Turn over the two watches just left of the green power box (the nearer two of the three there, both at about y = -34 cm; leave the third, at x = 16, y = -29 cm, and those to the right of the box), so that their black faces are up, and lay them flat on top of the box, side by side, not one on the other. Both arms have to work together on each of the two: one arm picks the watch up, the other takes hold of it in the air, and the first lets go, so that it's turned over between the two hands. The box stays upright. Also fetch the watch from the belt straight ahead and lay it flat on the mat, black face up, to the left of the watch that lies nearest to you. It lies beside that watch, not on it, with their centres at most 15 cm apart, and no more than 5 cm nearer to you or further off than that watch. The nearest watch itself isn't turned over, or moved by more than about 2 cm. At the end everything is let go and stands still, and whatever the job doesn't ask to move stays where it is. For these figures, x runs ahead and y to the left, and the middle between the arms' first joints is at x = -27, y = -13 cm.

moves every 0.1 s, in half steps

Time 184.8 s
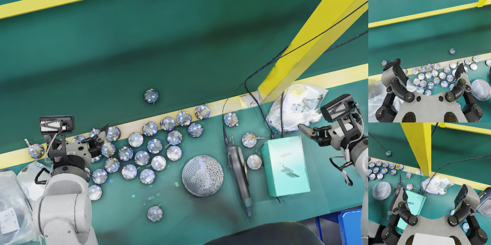C579 R581740300455557569585505552121e603725181 L438731292498555583600501502121e455728169

L505508505498500500460
L511514508498500500460
L525528519494502499460
L533538527492504500468
L540546533490504500480
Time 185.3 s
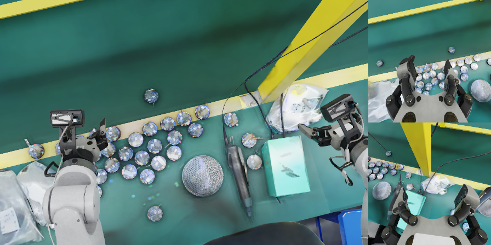C579 R581740300455557569585505552121e603725181 L442738295499559580600501500064e456728172

L540550535490504498491
L541550537490504498500
L540548535490504500500
L544548535492504500500
L542548535492504500500
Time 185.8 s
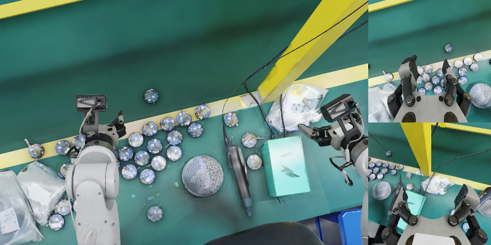C579 R581740300455557569585505552121e603725181 L452751304502566575600501497059e458729180

L542550535490504498500
L541548537490502498500
L541548537490502500500
L544548535490504500500
L542548535490504500500
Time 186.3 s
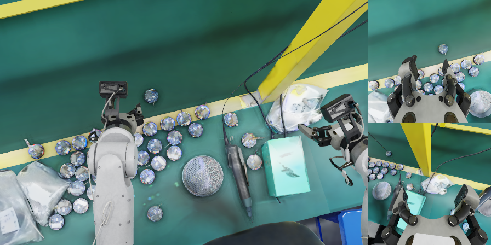C579 R581740300455557569585505552121e603725181 L462764312504573568600499495059e461728190

L540548535490504500500
L540546537490504500500
L540546537490504500500
L536540532490504500500
L529534526490504500500
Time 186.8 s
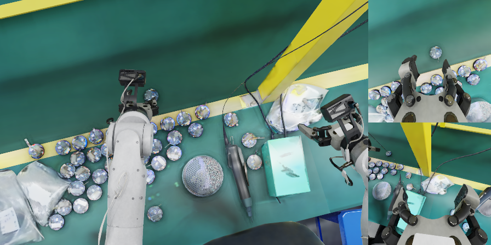C579 R581740300455557569585505552121e603725181 L471776319506579560600499492059e464724202

L520522520492504500500
L513514515492502500500
L510512512490502498500
L508512512490504498500
L505512513490504500500e485482534
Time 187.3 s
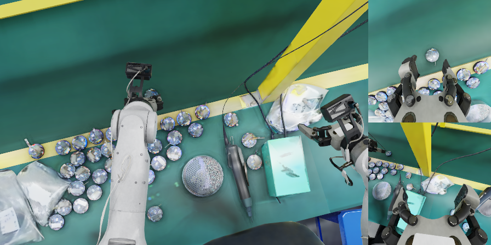C579 R581740300455557569585505552121e603725181 L474781322508584553599497489059e465721210

L503514513490504500500e485480536
L499512514491504502500
L500512510492502500500
L504508509494502499500
L502506509494502499500
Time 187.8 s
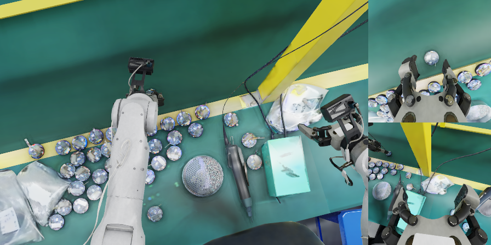C579 R581740300455557569585505552121e603725181 L474785324509588547599496487059e463717217

L502508509494502499500
L502506509494502499500
L503504507
L503502507498502500500
L503500505e490492510
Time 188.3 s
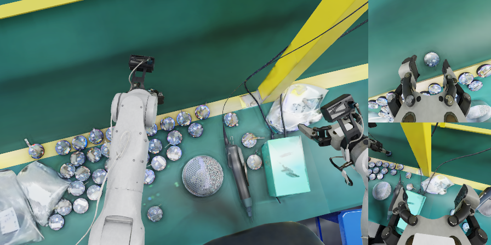C579 R581740300455557569585505552121e603725181 L475787325511590543599495486059e463714221

L501498504e490494508
L495498503
hold
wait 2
L502504500
L504510499
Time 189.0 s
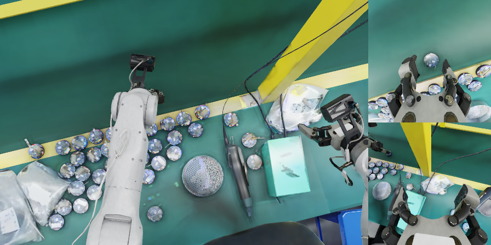C579 R581740300455557569585505552121e603725181 L475787326511590543599495486059e462714221

L505512497
L504512499
L504514499
L504512499
L504512499
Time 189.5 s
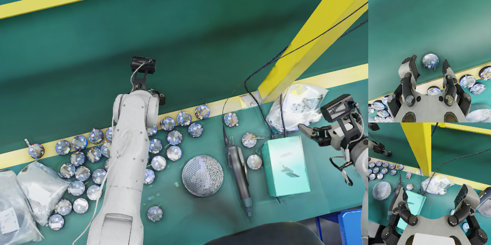C579 R581740300455557569585505552121e603725181 L476790325511590543599495486059e463713222

L502512500
L502512500
L502510500
L504508501
L502508500
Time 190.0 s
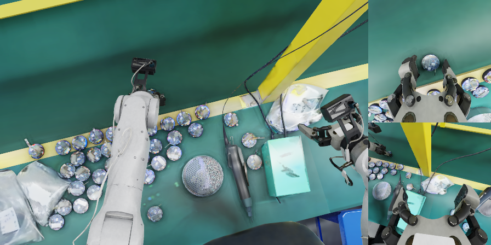C579 R581740300455557569585505552121e603725181 L476793325510590543599495486059e463713223

L502508500e491494506
L502508500e491494506
L498508500
L499510496
L500500500
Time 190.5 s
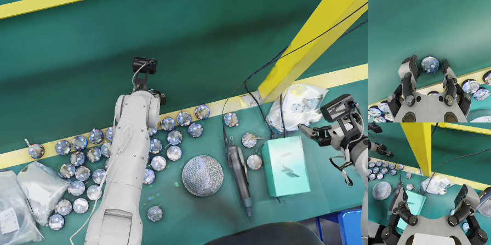C579 R581740300455557569585505552121e603725181 L476793326511589544599496485059e462712224

L500500500500500500500
hold
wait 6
L501500496
L500500492496498501500
L499502494
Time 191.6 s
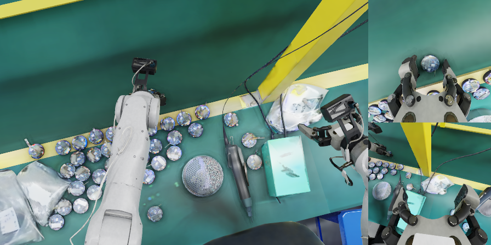C579 R581740300455557569585505552121e603725181 L476793325510590543599496486059e462712223

hold
L502500500500500500471
L502498500500500500471
R491500496497498504460 L502500498500502500481
R481500492494498507460 L502500498500502500486
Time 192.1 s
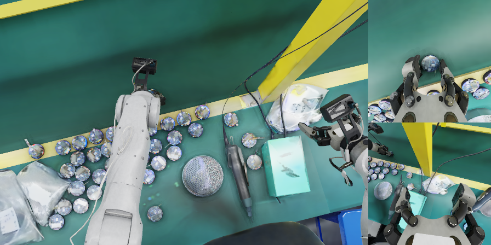C579 R580740299454557568585507552100e603725181 L476793326510590543599496486045e462712223

R460500486489496512460 L502490498500500500486
R441500480484492517474 L500480498500500500486
R431498476483490521486 L500460492504502499490
R429498475483490523495 L499448484507504497490
R429500475481490523500 L500446467514508493490
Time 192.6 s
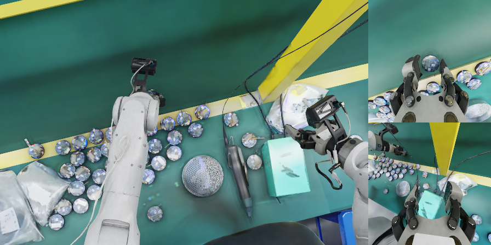C579 R564740293440557555578529555065e602726184 L477785323512588545599494484045e459717216

R429500475481490523500e524496513 L502448458518512489490
R429500475481490523500e531492510 L501454445521512488490
R430506472480490520500 L501454443523514488490e458536404
R430506472480490520500 L499454443525514487490e458526404
R430502474481490523500e512500513 L500456441523514488490
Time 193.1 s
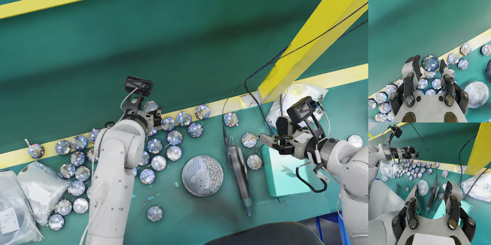C579 R546739286424551541565554553065e604727187 L478772310528576559595488470045e451725194

R430500474481490523500e520496514 L502456441523514488490
R432504472482490521500 L501454443523514488490
R430504474481490523500 L500454441523514488490
R429502475479492522500 L500454441523514488490
R429502475479490522500e500504518 L502458441523512488490
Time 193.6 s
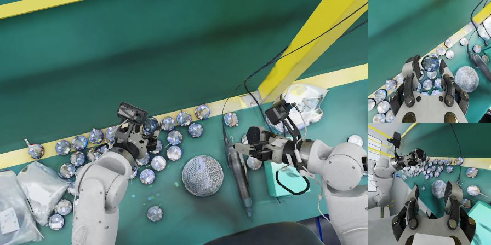C579 R529738279412541526548574547065e603728190 L479760296544558568588486455045e444726173

R428498473481490525500e503502517 L504458440521512488490
R432504472482490521500 L511460437521514488490
R430502474479490522500 L510460439523514488490
R428500475479492524500 L513464437522514490490
R428502473481492523500 L513464437520514490490
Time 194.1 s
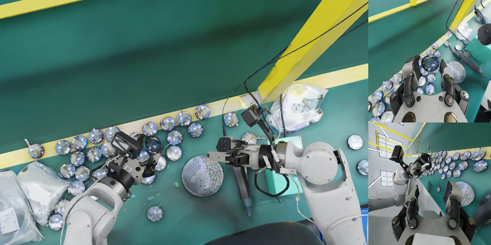C579 R512738272404526513528589536065e599730193 L483749280558538572580487442045e440721155

R428500473481490523500e477508512 L513464437521514488490
R428498475481490525500e476508516 L512462439521514488490
R437502477479490522500 L511468445520514490490
R445500479479492522500 L510472453522514490490
R460496484481492523500 L505482466523512488490
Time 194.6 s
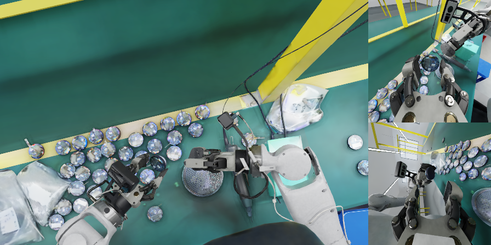C579 R497737266400506502507598521065e592732195 L486739267570516569571492430045e437715144

R473496484481490525500 L503490476521512488490
R480498488479490522500e494504519 L502492482521514488490e465488509
R482498490479490522500e498502520 L501492484520514490490e456488518
R484500491482490521500 L503492484522516492490
R484500489482492521500 L506490483523516488490
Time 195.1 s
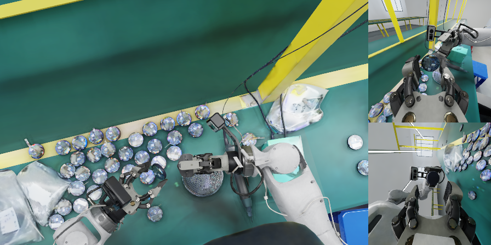C579 R493735263401485494485599503065e589733199 L487736261579495561561499421045e431713146

R484496491484494519500 L505490487521514488490
R484498491487494514500e505502517 L504492489518512491490e463492531
R487498493492496509500e516500520 L502494492513510495490e458488528
R491504492 L502496490511510496490
R491502492498498502500 L504494491513510495490
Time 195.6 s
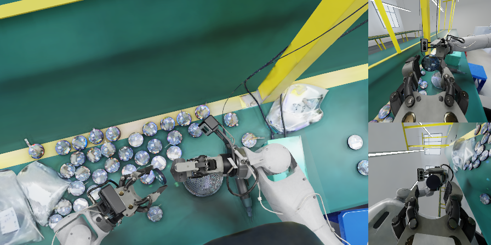C579 R490734261403476492476597495065e589733201 L487734258583480552554506416045e425713152

R491498494 L504492493514508493490
R491498494 L503494495511506494490
R493498496e513498507 L503494496509506496490e481496523
R495498497e514498509 L502496498507504497490e480494516
hold
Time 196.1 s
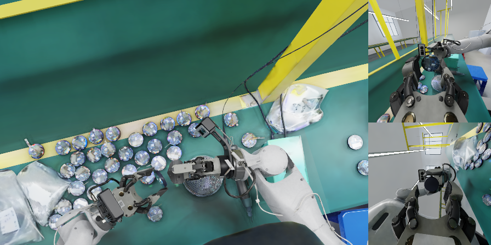C579 R488734260403475492476597493065e590733202 L488733256585473546550511414045e423713156

hold
hold
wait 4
R495498497
R487498493
R484498491
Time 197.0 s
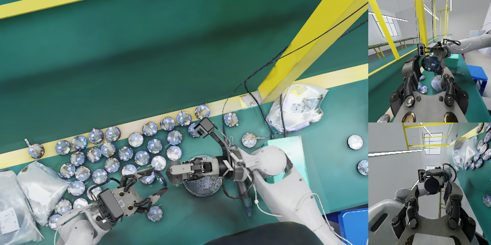C579 R487733260403475492476597494065e590733201 L488733256585473546550511414045e423713156

R482496490
R484496489
R486498489
R489500492
R489500492
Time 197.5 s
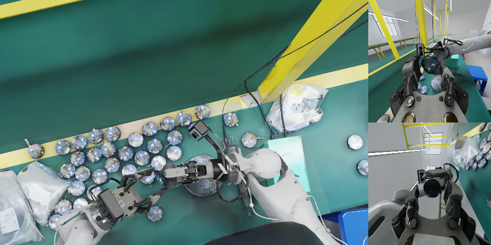C579 R484732258403475492476597494065e588733201 L488733256585473546550511414045e423713156

R489498492
R487498491
R493500494
R497500495498500500487
R498500498498500500487
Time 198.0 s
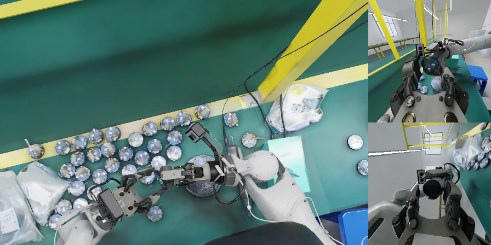C579 R482732257403475492476597494058e588733200 L488733256585473546550511414045e423713156

R498502498498500500470
R498502498498500500476
R498500498500500500485
R498500498500500500485
R498500498500500500485
hold
L500500500500500500517
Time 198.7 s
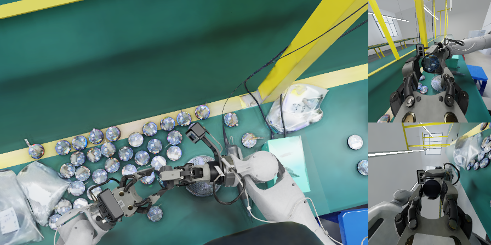C579 R482732257403475493476597494046e588733200 L488733256585473546550511414046e423713156

L500500500500500500517
L495498497500500500513
L489498494
L471496482
R500502500 L457494473e464464485
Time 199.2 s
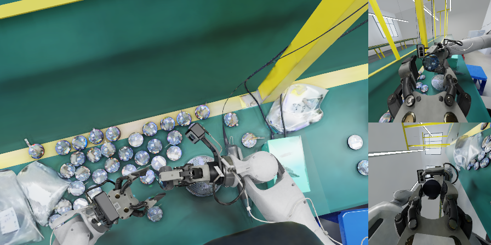C579 R482732256403475493476597494046e587733200 L484732254585473546550512414059e421711155

R495510495507496495490 L443498470495498503500e457456483
R490518488514494493490 L439502469493500505500
R482530478522488490490 L432506472493500503500
R477542471527486487490 L429508477495500503500
R476546469532484484490 L427510477493498505500
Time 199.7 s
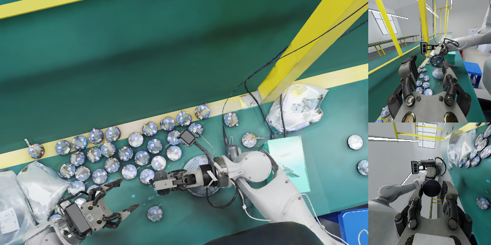C579 R478739250403486481484598509046e587733204 L468732248585477547550510414059e412701152

R474546468534484484490 L429510477493498505500
R474546468533482486490 L429510477493498505500
R474546468531484486490 L429510477493500505500e468458506
R473546470532484484490 L427510477493500505500e469458510
R474544468534484484490 L429510479493498505500
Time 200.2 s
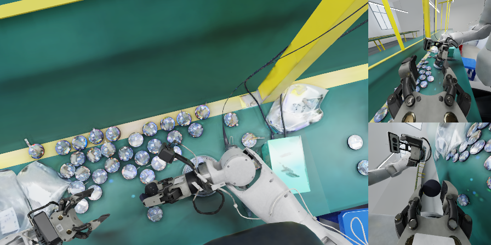C579 R472753241407508465494593537046e585733209 L451734243586482548550507414059e405692152

R471542470533484486490 L438508481495498505500
R472542468533482486490 L447508481493500505500
R472542468533482486490 L460508486493500505500
R472542468533484486490 L471506492493498505500
R470542467531484486490 L479504492493498503500
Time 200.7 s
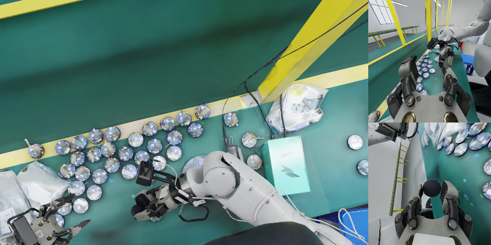C579 R466765233415532458499578563046e581733213 L441735240586488550551505414059e402686153

R470542465531484486490 L479502492493500503500
R470542467533484486490 L479502494495500505500e486474509
R472542466531482486490 L479502494495498505500e486474509
R475536471531482486490 L479504494493500505500
R480532478533484486490e471498504 L481504492493500503500
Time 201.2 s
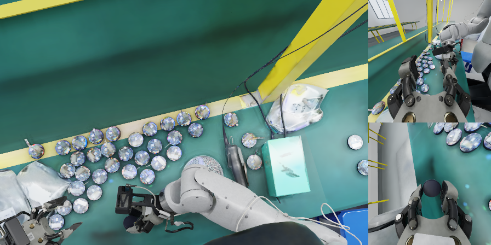C579 R460777226427556460497556583046e576733216 L436736238586493550551503414059e399681154

R486524487533484486490 L481504494495498503500
R490518490531484486490 L481504492495498503500
R493516494531482486490 L485502495
R495516495534482484490 L489500496496500501500
R495518497534484484490 L494500499e494488507
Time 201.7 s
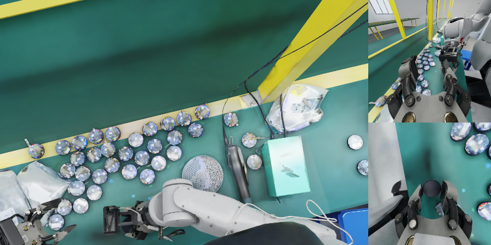C579 R459784224442575470490530595046e570732219 L433736237586496551551502414059e398679154

R495516495533482486490
R495516495529484488490
R496516497525488489490
R496512497518490491490
R498510498511494494490
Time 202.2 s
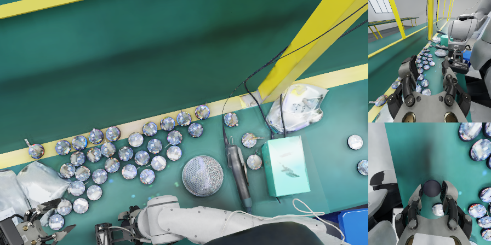C579 R459788224452586482481510598046e566730221 L432736237586497551551501414059e398678155

R498512500509496496490
R500514500507496495490
R500510500
R500508502
R500506502
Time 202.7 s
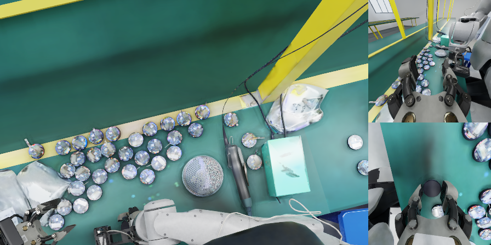C579 R459790224454587484479507598046e564730221 L432736237586497551551501414059e398678155

hold
hold
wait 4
R500504500
R500510500
R502510500
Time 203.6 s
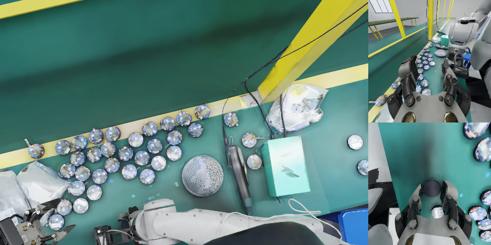C579 R459791224454587484479507598046e564730221 L432736237586497551551501414059e398678155

R502510500
R500510500
R502512500
R500510500
R504512501
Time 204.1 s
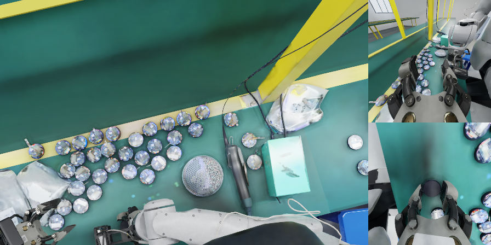C579 R458792224453587484479507598046e564730221 L432736237586497551551501414059e398678155

R500500500500500500490
R500500500
hold
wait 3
R502502500500500500518
R502502500500500500518
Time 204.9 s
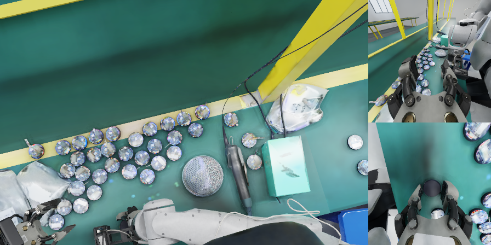C579 R457792224453587484479507598054e564730221 L432736237586497551551501414059e398678155

R502498500500500500514
R500494500
R500474500
R502456502
R510442510500500500500
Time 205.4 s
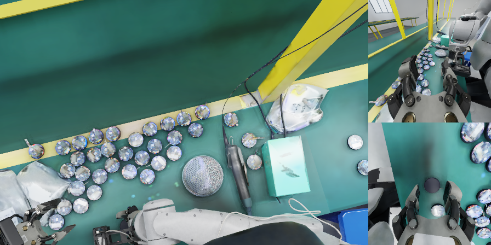C579 R459787224454587484479507597062e564730222 L432736237586497551551501414059e398678155

R523440519501502496500
R532444531501502494500
R540450537503502495500
R547462542504502493500
R551470541502500492500
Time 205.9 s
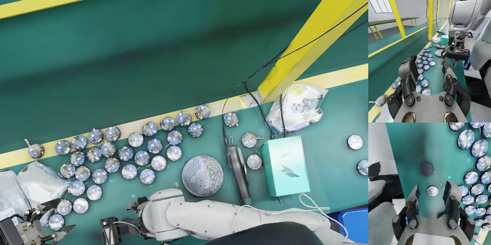C579 R469776231461591485480507598062e569730225 L432736237586497551551501414059e398678155

R554482544502502492491e536492544
R558492546504502493491e545490552
R563498550506500491494
R562498547504502491500
R560498547504502491500
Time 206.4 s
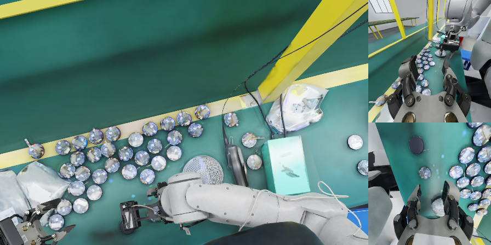C579 R483774241468594487482508598054e578728234 L432736237586497551551501414059e398678155

R560498547504502491500e547474559
R563498550504502491500e552468564
R563498552504500491500
R561500549504500491500
R562500545504502491500
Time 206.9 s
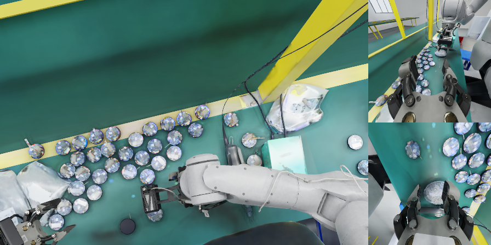C579 R499774252476596488483508598054e589721245 L432736237586497551551501414059e398678155

R564498546504502491500e547464540
R564498546504502491500e547460540
R561498549504500491500
R562498547504500491500
R562498545502502490500
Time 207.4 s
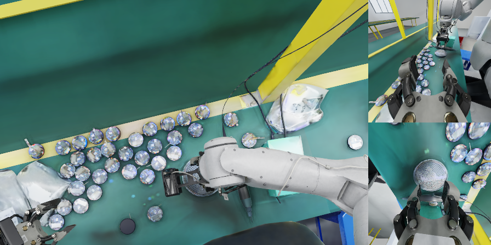C579 R514774262484598490484507598054e599714252 L432736237586497551551501414059e398678155

R562498545502502490500e541456531
R562498547504502491500e540450533
R565498552504502491500
R564498548504502491500
R562498545504502491500
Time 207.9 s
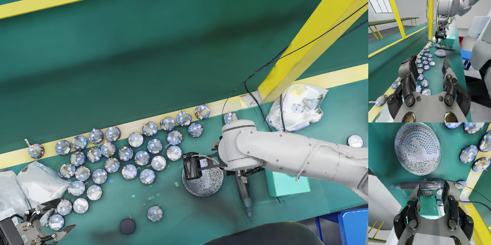C579 R529774272492599492485507599054e608705256 L432736237586497551551501414059e398678155

R562498545502502490500e531454519
R562500545502502490500e530448522
R564506548504502489500
R561512543504502491500
R551520533502502490500
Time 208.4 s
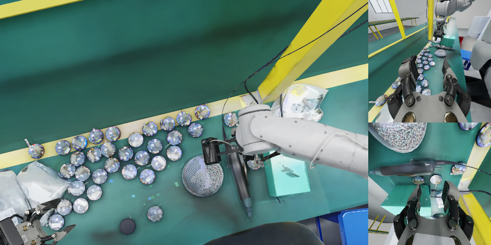C579 R544776282501600494487506599054e614697259 L432736237586497551551501414059e398678155

R544524525502502490500e507474514
R527520516502502492500e498470520
R522512515502502490500
R510512510501500494500
R504514503
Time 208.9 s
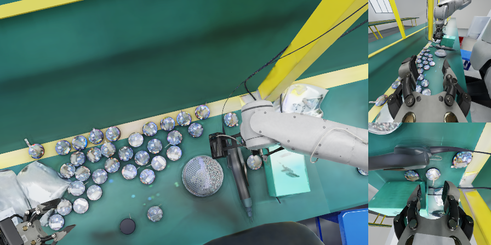C579 R550780286508600495488506599054e614694261 L432736237586497551551501414059e398678155

R500518500e491486513
R498520498e491482516
R502516502
R500514502
R498512500
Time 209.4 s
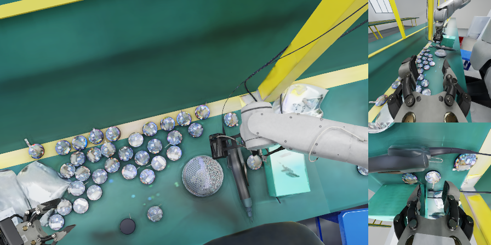C579 R551784286508600495488506599054e613692263 L432736237586497551551501414059e398678155

R496512497
R496514499e489490512
R498514498e489486514
R500510502
R498506502
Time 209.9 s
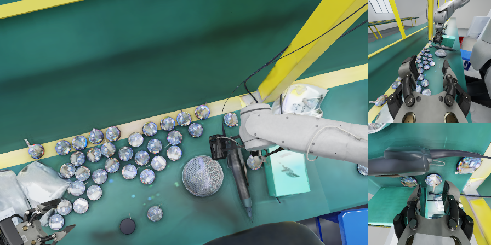C579 R551787286508600495488506599054e611691264 L432736237586497551551501414059e398678155

R496502499
hold
hold
R498504502
R499510504
R501512504
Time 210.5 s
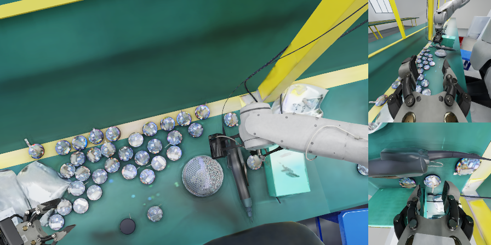C579 R551788287508600495488505599054e611691265 L432736237586497551551501414059e398678155

R500512502
R498512502
R498512500e490494508
R498512498e490494508
R500510502
